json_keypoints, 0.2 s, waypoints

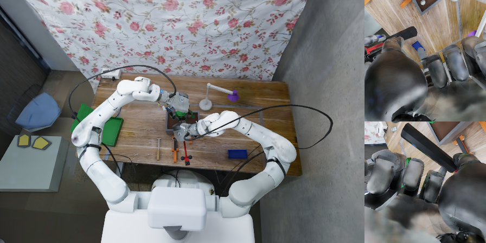R 388 -3 321, 29 -4 -96, 6 -100 6, 18, tips 33 -144 242, 31 -173 242, 29 -143 144, 51 -139 138, 63 -148 117. L 446 9 404, 7 4 -100, 32 -95 -2, 34, tips -45 147 230, -43 191 229, -14 157 133, 6 159 130, 24 168 117. Camera -83 -30 1392, 45 3 -89, 4 -100 -1
{"right": {"points": [352.7, 1.2, 435.4, 386.5, 15.7, 319.6, 389.0, -22.5, 321.9], "thumb": [32.6, -144.5, 242.3], "index": [31.4, -172.6, 242.2], "middle": [28.7, -142.7, 144.4], "ring": [50.8, -139.0, 138.1], "little": [63.1, -148.5, 117.5]}, "left": {"points": [438.4, 3.8, 523.7, 455.1, -16.7, 403.5, 437.5, 34.5, 404.5], "thumb": [-45.5, 147.1, 229.7], "index": [-42.8, 191.0, 229.3], "middle": [-14.0, 157.1, 132.9], "ring": [5.7, 159.3, 130.0], "little": [23.5, 167.9, 116.6]}}

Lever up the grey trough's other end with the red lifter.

{"right": {"points": [352.8, 1.4, 435.2, 387.1, 6.7, 319.9, 388.4, -13.2, 321.1], "thumb": [32.5, -144.3, 242.4], "little": [63.1, -148.6, 117.4]}, "left": {"points": [440.4, 4.8, 511.2, 457.5, -17.3, 391.0, 439.0, 36.6, 392.0], "thumb": [-45.0, 147.9, 229.5], "index": [-42.7, 190.8, 229.2]}}
